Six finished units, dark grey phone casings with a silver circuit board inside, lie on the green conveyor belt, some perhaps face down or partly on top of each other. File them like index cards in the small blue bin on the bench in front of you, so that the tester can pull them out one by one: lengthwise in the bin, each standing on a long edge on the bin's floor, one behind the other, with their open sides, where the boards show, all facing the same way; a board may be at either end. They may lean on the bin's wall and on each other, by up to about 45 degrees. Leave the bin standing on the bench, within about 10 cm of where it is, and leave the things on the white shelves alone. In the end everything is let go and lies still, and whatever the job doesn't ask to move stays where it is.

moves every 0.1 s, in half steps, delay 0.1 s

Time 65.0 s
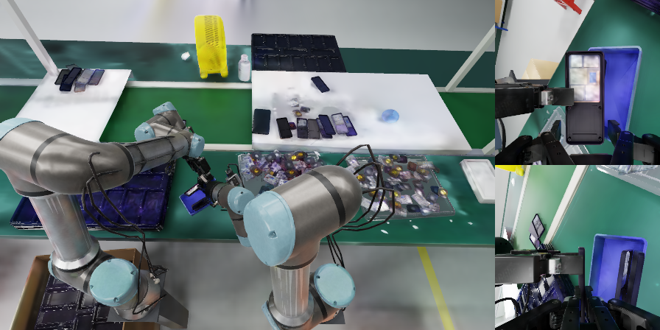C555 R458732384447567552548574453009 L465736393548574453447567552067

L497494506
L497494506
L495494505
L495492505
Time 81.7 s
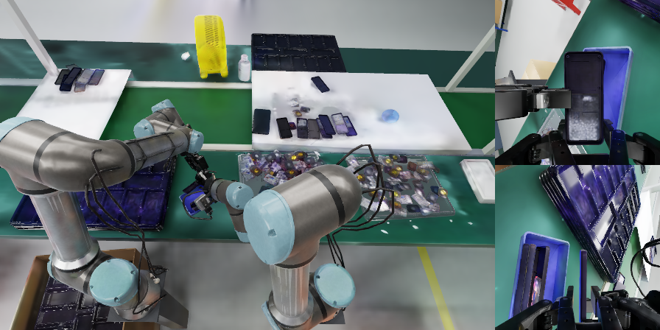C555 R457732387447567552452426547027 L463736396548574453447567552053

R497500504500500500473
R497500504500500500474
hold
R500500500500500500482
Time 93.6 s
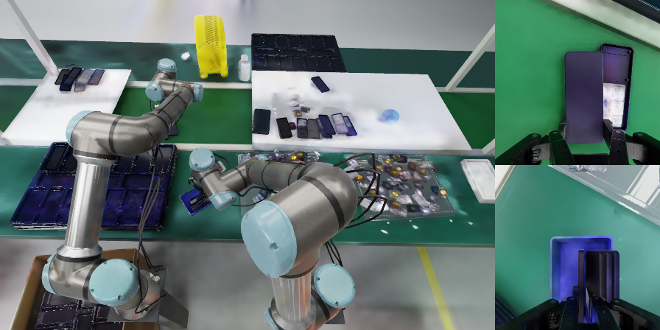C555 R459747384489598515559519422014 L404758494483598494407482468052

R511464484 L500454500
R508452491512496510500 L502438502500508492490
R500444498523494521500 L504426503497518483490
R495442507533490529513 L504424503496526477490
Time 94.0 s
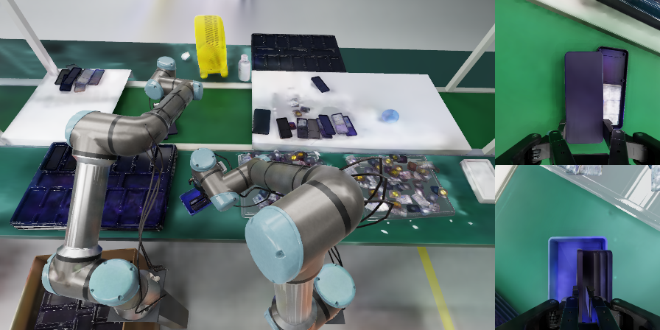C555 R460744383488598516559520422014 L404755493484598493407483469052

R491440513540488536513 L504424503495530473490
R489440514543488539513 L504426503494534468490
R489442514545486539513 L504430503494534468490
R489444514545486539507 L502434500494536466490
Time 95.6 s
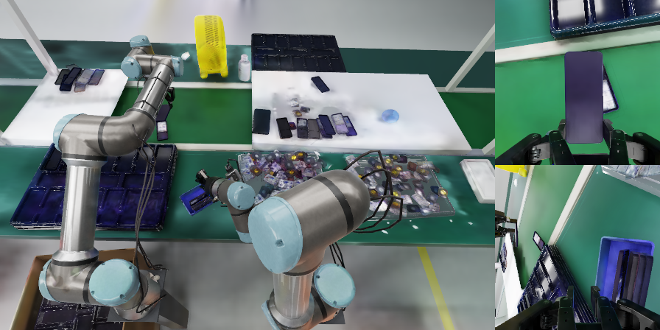C555 R458728386447567552548574453027 L405736493514598486401515506052

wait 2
L505500497
L521500486499504496490
L545500468498510491490
L576496443497518485490
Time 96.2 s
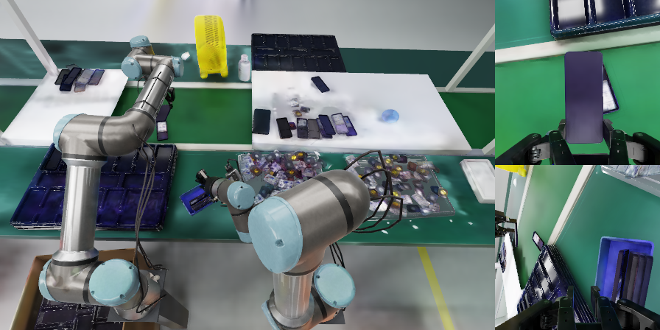C555 R458729386447567552548574453027 L406736493514598486401515506052

L604494416496526479490
L627494388493534474490
L646494357492540470490
L657492329490544466490
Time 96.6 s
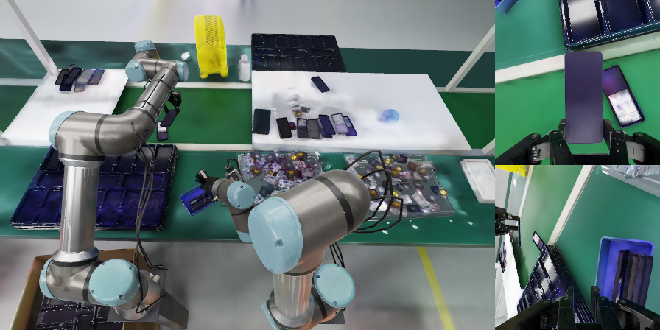C555 R458728386447567552548574453027 L417736484520596482404523515052

L662494301491546462490
L625494339492536470490
L622494322492536468490
L617496305492538466490
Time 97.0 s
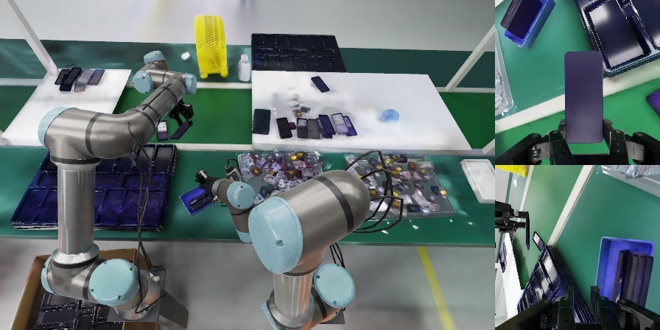C555 R458728386447567552548574453027 L433736466529592474411536529052

L620496277493540462490
L592496318494532468490
L586498307494532468490
L577498301494530468490
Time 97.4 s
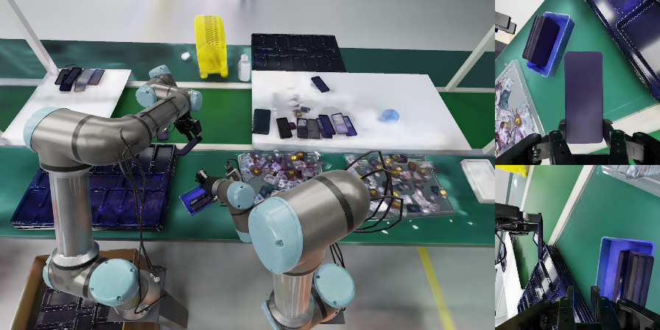C555 R458728386447567552548574453027 L448736440538586465424550541052

L573500288494530468490
L565500288494530468490
L552500302495526471490
L538500334497522475490
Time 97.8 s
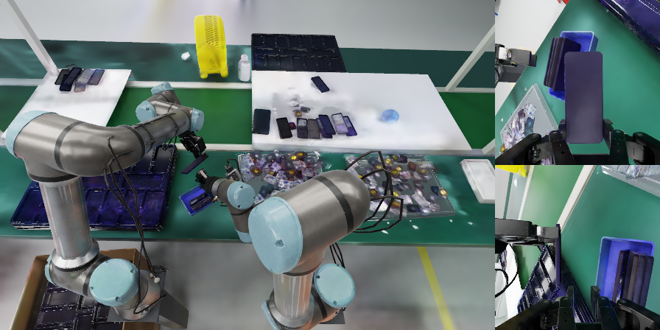C555 R458728386447567552548574453027 L457736416544579458436560548052

L526500375497516481490
L515500419498510487490
L509500453500506492490
L505498474
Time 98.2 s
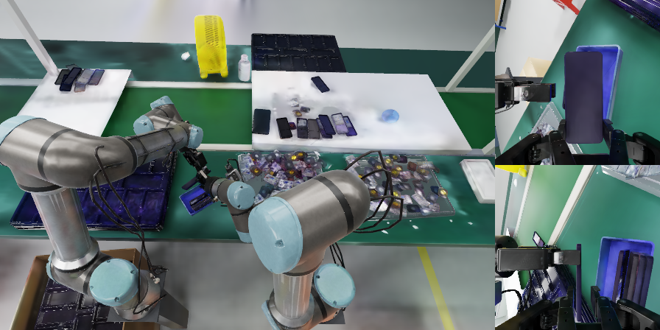C555 R458728386447567552548574453027 L461736400547575454445566551052

L502498488
L501498494
L501498496
hold
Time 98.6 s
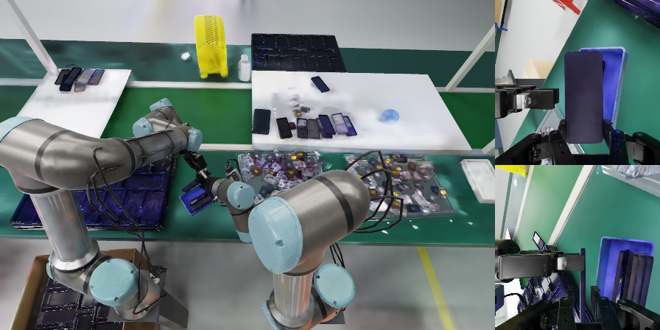C555 R458728386447567552548574453027 L461736398548574453447567552052

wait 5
R498504502
R495510503
R493514507
R491510506
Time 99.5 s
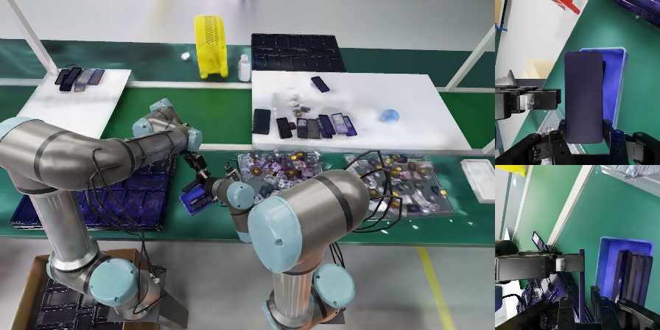C555 R458729386447567552548574453027 L461736397548574453447567552052

R490510508
R490510508
R492510509
R492508509
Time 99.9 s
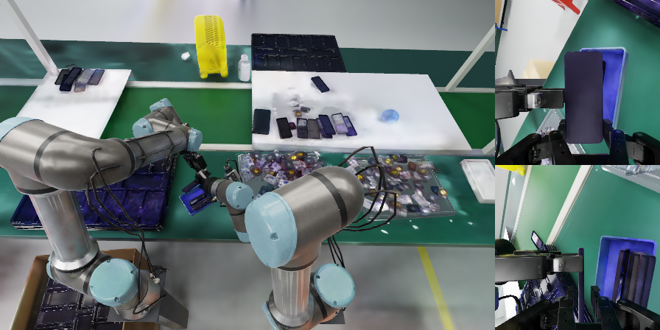C555 R456731387447567552548574453027 L461735397548574453447567552052

R492508509
R492506509
R492506509
R495506507
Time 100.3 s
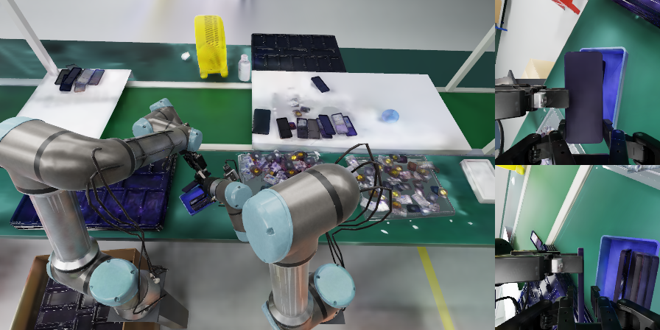C555 R456732388447567552548574453027 L461736397548574453447567552052

R495504505
R497502504
R497500504500500500474
R497500504500500500474
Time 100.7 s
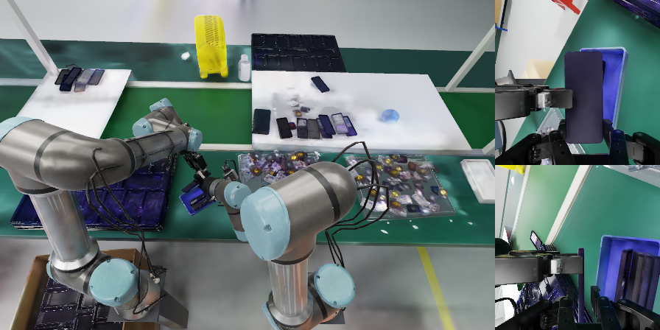C555 R455733388447567552548574453027 L461736397548574453447567552052

R497498504500500500474
hold
R500500502500500500482
R500500500500500500492
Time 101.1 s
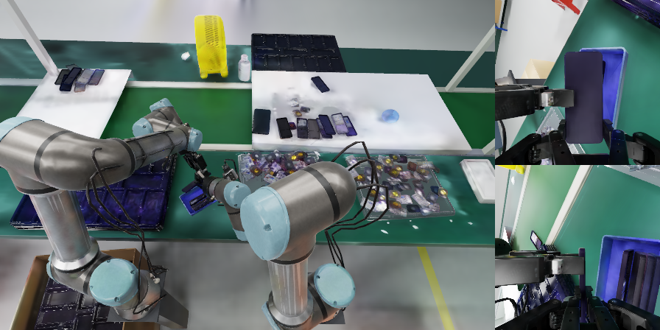C555 R455732389447567552548574453009 L461736397548574453447567552052

R500500500500500500492 L502500500500500500515
R500500500500500500492 L502500500500500500515
L502500500500500500515
L502500500500500500515
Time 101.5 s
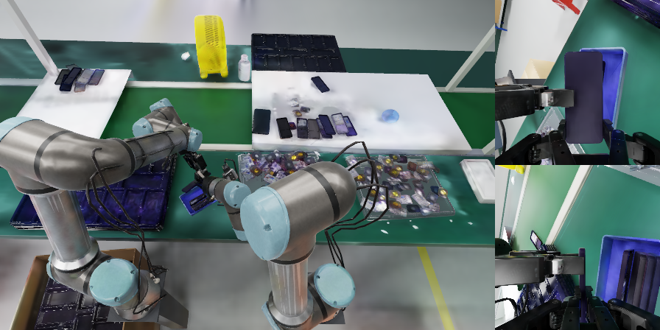C555 R455732389447567552548574453009 L461736397548574453447567552055

L500498502500500500509
L499496504
L497494504
L495494503
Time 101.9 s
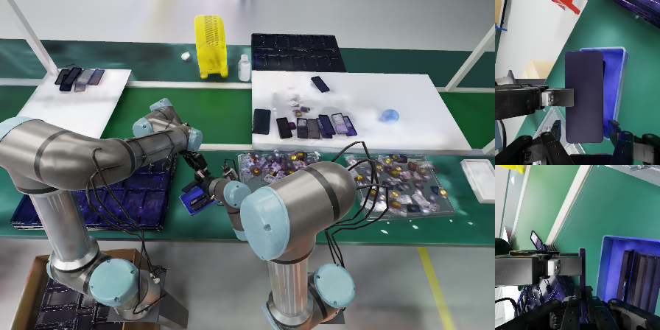C555 R455732389447567552548574453009 L461735397548574453447567552067

L495494503
L495494505
L495492505
L495492505
